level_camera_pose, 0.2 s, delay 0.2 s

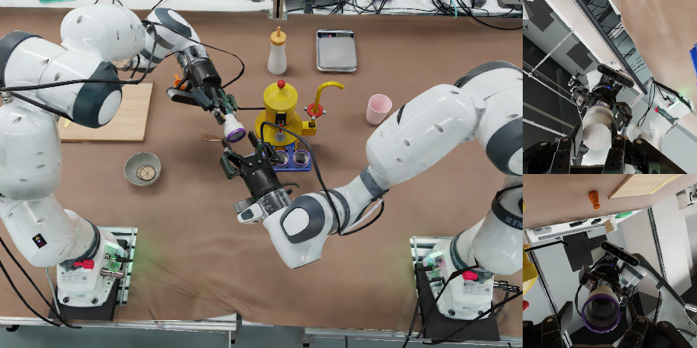R -66 850 516, -45 -4 89, -85 -29 -45, 69. L -89 842 564, 45 5 -89, 60 72 35, 37. Camera 1158, -1 90 44, 100 1 0
R484713379455496589415471455069 L478711391545505411560572535037

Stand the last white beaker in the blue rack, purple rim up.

R482713380455498589415471456069 L478711391546506411560572535000
